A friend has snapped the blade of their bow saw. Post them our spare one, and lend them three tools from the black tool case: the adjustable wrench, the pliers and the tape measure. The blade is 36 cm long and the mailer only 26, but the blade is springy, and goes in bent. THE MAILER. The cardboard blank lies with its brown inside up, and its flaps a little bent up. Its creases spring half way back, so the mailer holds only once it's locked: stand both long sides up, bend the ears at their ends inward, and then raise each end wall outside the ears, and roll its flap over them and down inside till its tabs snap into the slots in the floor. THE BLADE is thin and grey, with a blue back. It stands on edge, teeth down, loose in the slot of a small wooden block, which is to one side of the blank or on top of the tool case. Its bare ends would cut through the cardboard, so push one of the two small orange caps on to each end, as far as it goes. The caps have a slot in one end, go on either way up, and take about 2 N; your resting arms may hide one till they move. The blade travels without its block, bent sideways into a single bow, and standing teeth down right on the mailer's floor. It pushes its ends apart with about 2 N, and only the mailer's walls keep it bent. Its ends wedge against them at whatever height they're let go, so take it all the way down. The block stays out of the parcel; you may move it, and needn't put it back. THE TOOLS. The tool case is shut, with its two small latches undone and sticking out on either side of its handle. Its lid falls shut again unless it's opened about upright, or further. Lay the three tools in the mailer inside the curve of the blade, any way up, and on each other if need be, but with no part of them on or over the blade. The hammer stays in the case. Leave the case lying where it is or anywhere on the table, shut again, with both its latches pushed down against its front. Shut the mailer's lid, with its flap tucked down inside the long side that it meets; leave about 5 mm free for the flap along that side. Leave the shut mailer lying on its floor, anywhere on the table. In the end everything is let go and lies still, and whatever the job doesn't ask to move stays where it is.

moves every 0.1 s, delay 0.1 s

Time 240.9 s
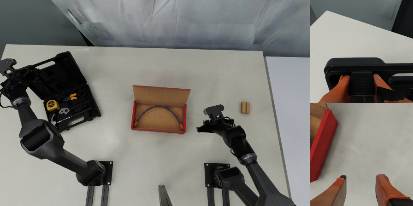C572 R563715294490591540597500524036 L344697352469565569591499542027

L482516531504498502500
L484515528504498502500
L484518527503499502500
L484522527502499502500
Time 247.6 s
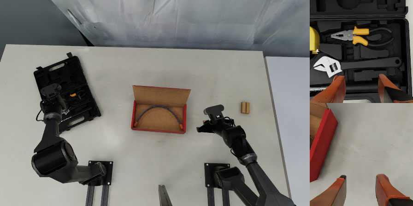C572 R563715294490591540597500524036 L390720318489594534590495543041

hold
hold
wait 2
L498502500497507503491
L497504501494514505491
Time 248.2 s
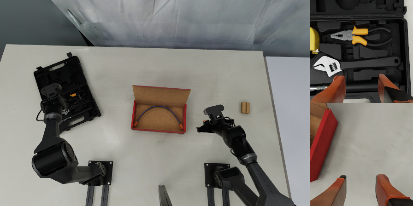C572 R563715294490591540597500524036 L391720318489594533591496542036

L496506501492521506500
L495507503491523506500
L494507503492524506500
L493507503492523506500
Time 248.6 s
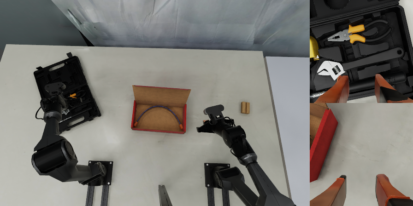C572 R563715294490591540597500524036 L391721318490596527598505518032

L493508502493523505500
L493508502493522504500
L493508502493523504500
L494508502493523504500
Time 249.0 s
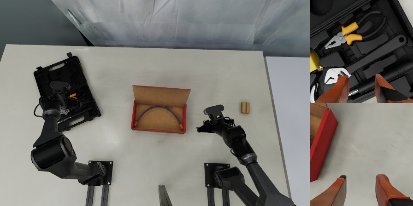C572 R563715294490591540597500524036 L389723318491597522599511490032

L494508502493523504500
L494508502494523503500
L494508502494523503500
L494508502494523503500
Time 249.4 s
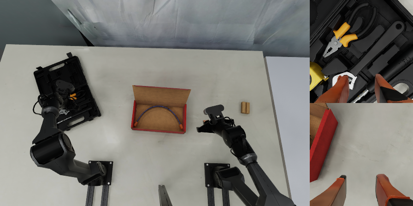C572 R563715294490591540597500524036 L388725318492598518593514466032

L494508501494523502500
L494508501494523502500
L494509501494523502500
L495509501495523501500
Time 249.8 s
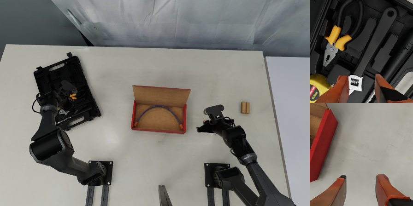C572 R563715294490591540597500524036 L387728318493599513580513441032

L495509501495524501500
L495508500495524501500
L495508500495524501500
L495509500495524500500
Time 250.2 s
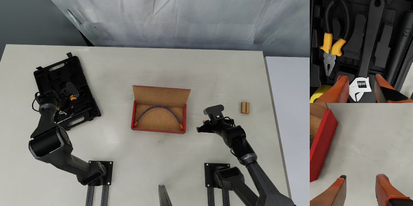C572 R563715294490591540597500524036 L386730319494599510560512421032

L496507501497516500500
L497505501498507499500
L498503500
L498502500
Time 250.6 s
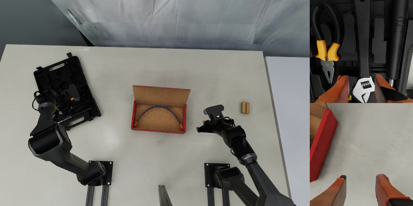C572 R563715294490591540597500524036 L385731319494600508545509411032

L498502500
L498502501
L498502501
L498502500
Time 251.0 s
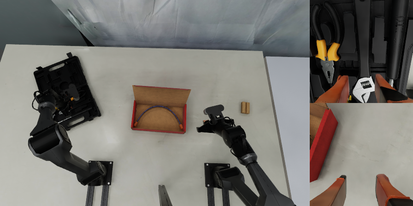C572 R563715294490591540597500524036 L385731319495600507546509412032

L499502500
hold
hold
hold
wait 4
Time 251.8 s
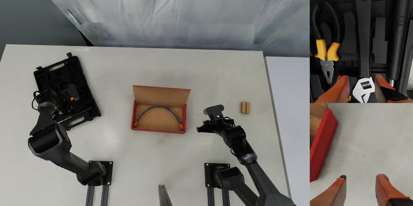C572 R563715294490591540597500524036 L385732319495600507547509412032

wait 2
L497514498495500497500
L494529496490500494500
L495525496491499495500
L498519497495500497500
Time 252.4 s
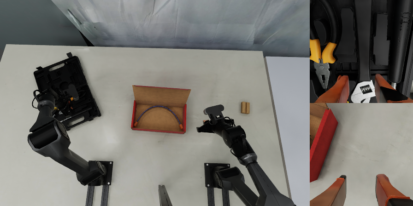C572 R563715294490591540597500524036 L383739318500600499547499412032

L500513499
L500513500
L499514501
L500511500501500501468
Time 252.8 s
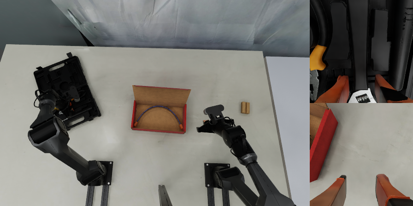C572 R563715294490591540597500524036 L383742317502600497547497412032

L500507500501500501468
L500505499500500501479
L500505499500500501479
L500504499500500501479
L500505499
L500505499
L500500499
L500495499
L500490499
L500486499
L499469500506500504490
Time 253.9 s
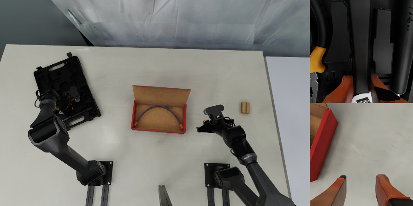C572 R563715294490591540597500524036 L383743317502600497547496412022

L498453502512500507490
L513460501510501506490
L529475499507502503490
L540488498503503501490
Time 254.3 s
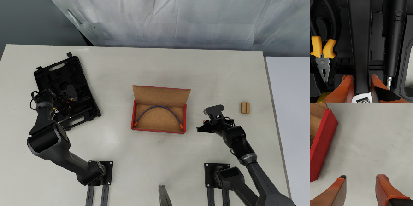C572 R563715294490591540597500524036 L386731317498600505546505412022

L545491499503504500490
L544490500504504501490
L543489499504504501490
L543489498505504501490
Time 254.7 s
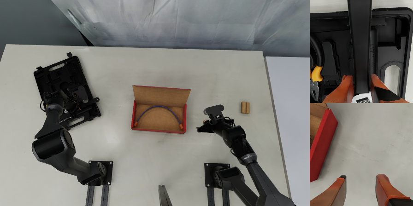C572 R563715294490591540597500524036 L401729315499600505541505409022

L543489496505505501490
L542489495505505501490
L542489494505506501490
L542490493505506501490
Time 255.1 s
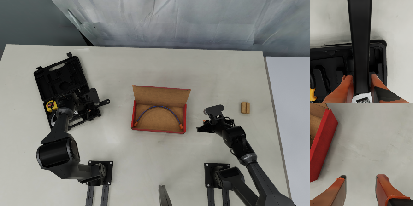C572 R563715294490591540597500524036 L416727312500600507535507407022

L541490492505507501490
L541490490505507501490
L540491489505508501490
L540491488506508501490
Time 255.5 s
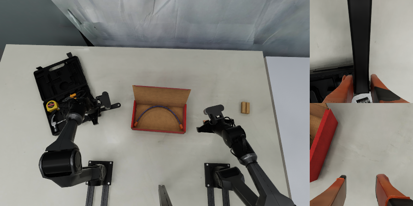C572 R563715294490591540597500524036 L430725308501600509527508404022

L540491488506508501490
L540491487506508500490
L539492487506508500490
L539492486506509499490
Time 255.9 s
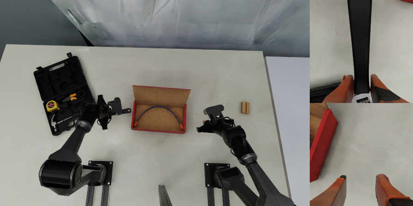C572 R563715294490591540597500524036 L443723303501599511517511402022

L540492486506509499490
L540491487506509499490
L541491488505508498490
L542491489505508498490
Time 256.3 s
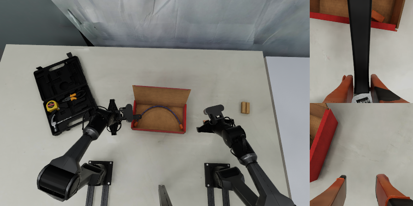C572 R563715294490591540597500524036 L456721297503599514506513401022

L542491489504508498490
L543491493504507498490
L545491496503506498490
L545493497502506498490
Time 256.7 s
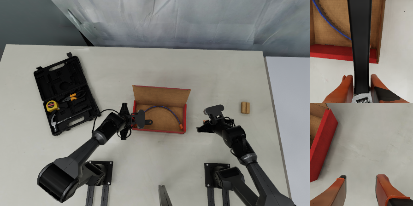C572 R563715294490591540597500524036 L470719293506599515498515401022

L545496499501504499490
L544498501501503500490
L542500502501502500490
L530499503
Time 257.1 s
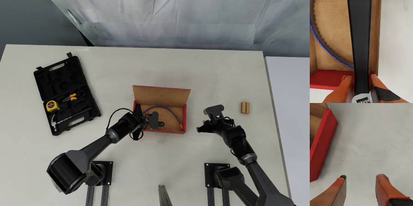C572 R563715294490591540597500524036 L485720293506599513493514401022

L525500504501501500490
L522501505
L521502505501500501490
L519501504
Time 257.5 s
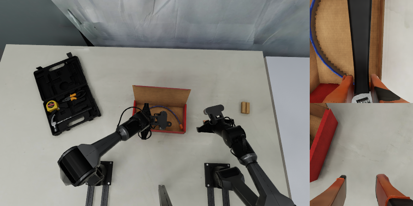C572 R563715294490591540597500524036 L491721294505599512493512401022

L516500504
L513499504501501500490
L512499503
L512498503
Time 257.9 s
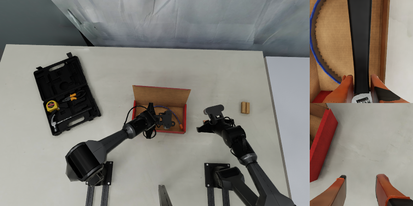C572 R563715294490591540597500524036 L495723295503599511493511401022

L512498502
L512498502
L509497502
L506496502
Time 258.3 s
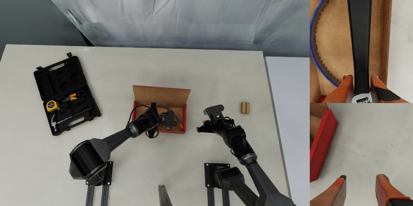C572 R563715294490591540597500524036 L498724295503599510492511401022

L504496502
L504496502
L504495502
L504495501
L504495501
L504495501
L504495502
L503495502
L503496501
L503496501
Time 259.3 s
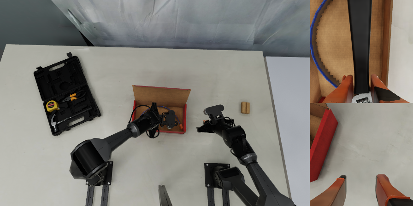C572 R563715294490591540597500524036 L498724295503599511492511401022

L503496501
L503496501
L502496501
L502496501
L502497502
L502497502
L502496501
L502496501
L502512502497500501490
L502527503492500502490
L502526503492500502490
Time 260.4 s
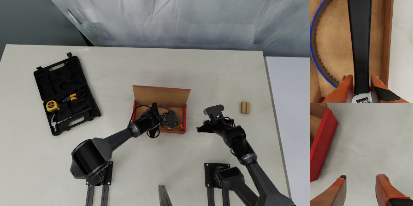C572 R563715294490591540597500524036 L499727295501600508492508401022

L501531503491500502490
L502534504490499502490
L502527504492500502490
L502521503496500500490
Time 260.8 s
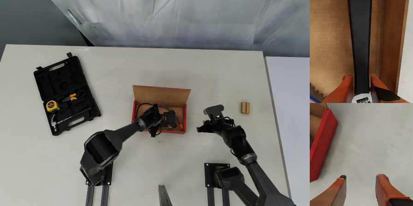C572 R563715294490591540597500524036 L498739295496600496493496400022

L502516503
L502516503
L501518503
L500513501500500499514
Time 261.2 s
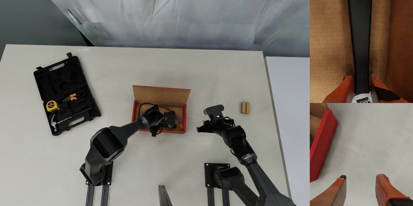C572 R563715294490591540597500524036 L499744296497600496492495400022

L498508500500499499511
L497507499499499500508
L497506499
L497505498
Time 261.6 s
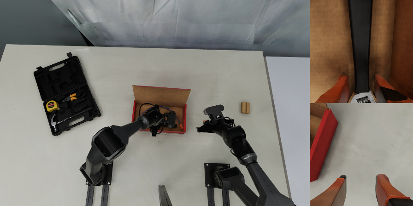C572 R563715294490591540597500524036 L500745296498600496491496400032

L497505499
L497505499
L497505498
L495484498504500499500
L494463498509500497500
L490446497513499495500
L488440495514500495500
L474462493508499498500
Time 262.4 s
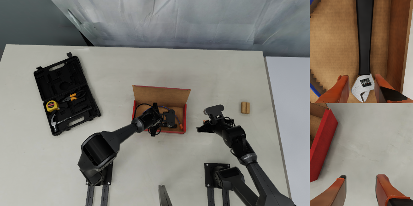C572 R563715294490591540597500524036 L499732297504600507493507401032

L462484492502497502500
L455499493498496504500
L451504494496496505500
L451503495496496504500
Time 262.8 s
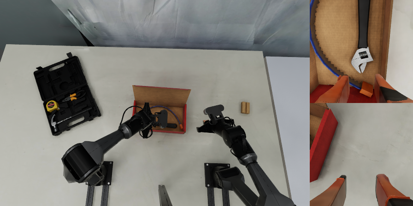C572 R563715294490591540597500524036 L486724295502599511496511401032

L453503494496496503500
L454503494497496503500
L454504495497496503500
L455504496497495503500
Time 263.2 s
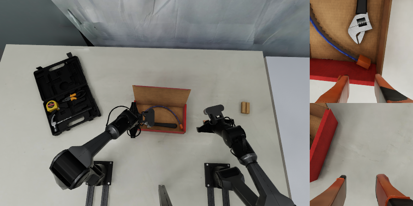C572 R563715294490591540597500524036 L472724295499600509501509400032

L455504499497495502500
L455503502497494502500
L456503503497494502500
L458502507497494502500
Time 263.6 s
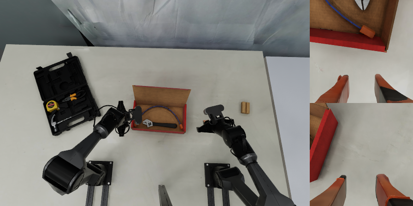C572 R563715294490591540597500524036 L459724297497600508507508401032

L459502510497494501500
L461502512498495501500
L463501517498495501500
L464501520498495501500
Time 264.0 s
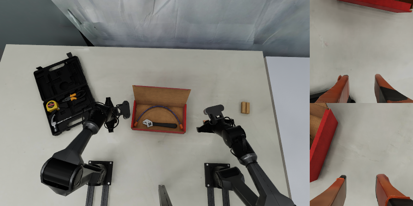C572 R563715294490591540597500524036 L444723302495600506515507401032

L465501521498495500500
L465501521499495500500
L465502521499495500500
L465502521499495500500
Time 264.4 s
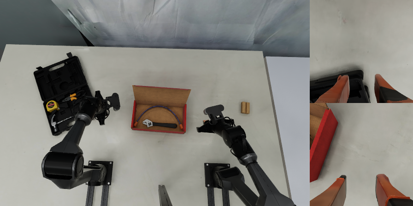C572 R563715294490591540597500524036 L432722310493600506522508403032

L465503520499496500500
L464504520499496499500
L464505519498496499500
L464506518499496499500
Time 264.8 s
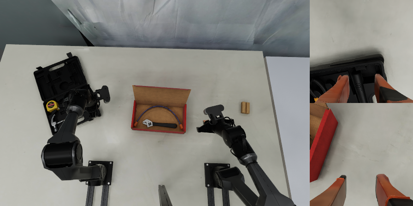C572 R563715294490591540597500524036 L420723319493600507527508404032

L463506517499496499500
L463507516499496499500
L462508514499496499500
L462508513499496498500
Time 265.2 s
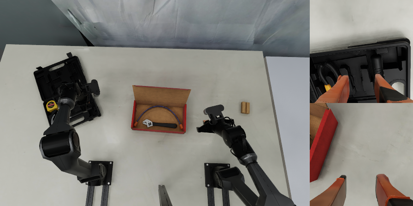C572 R563715294490591540597500524036 L407724325493599507532509406032

L462509512499496498500
L461510511499496498500
L461511509500496498500
L464511508500496498500
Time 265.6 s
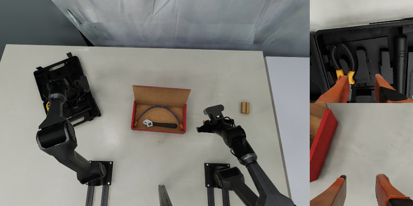C572 R563715294490591540597500524036 L395726330493600507536509407032

L475509504500497498500
L480508502
L482508501499498498500
L483508501
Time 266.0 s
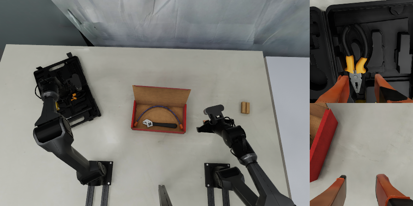C572 R563715294490591540597500524036 L385729332494600508539509408032

L485508500
L488507499500499498500
L490506499
L491505499
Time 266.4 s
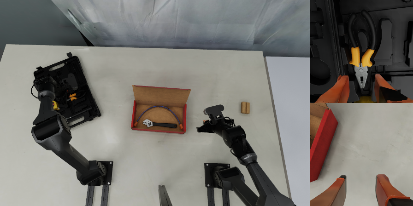C572 R563715294490591540597500524036 L380730333494600508541509409032

L491505500500499498500
L492505500
L493505499
L496505498
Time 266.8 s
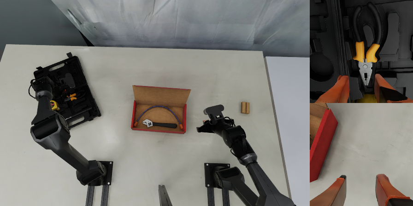C572 R563715294490591540597500524036 L377731334495600508541510409032

L498504498
L499503498
L500503497
L500503497
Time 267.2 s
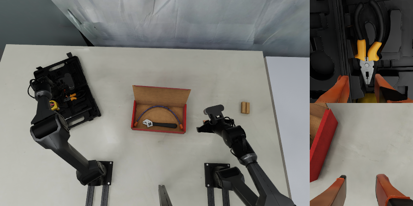C572 R563715294490591540597500524036 L377731334495600508541510409032

L500504497
L500503497
L500503497
L500504497
L501504497
L500503497
L500503497
L501504497
L499518496495498496500
L498533494490497494500
L498535494489497494500
L499529494493498495500
